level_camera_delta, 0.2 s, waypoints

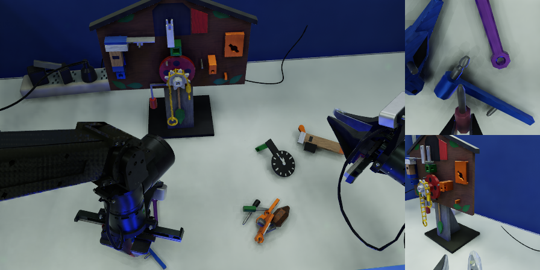R 224 431 433, -70 -9 71, 71 0 70, 16. L -119 597 280, -3 100 -6, 98 2 -22, 10. Camera 618, 0 73 68, 100 0 0

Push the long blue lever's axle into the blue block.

R500500500500500500499 L504472500501500500490
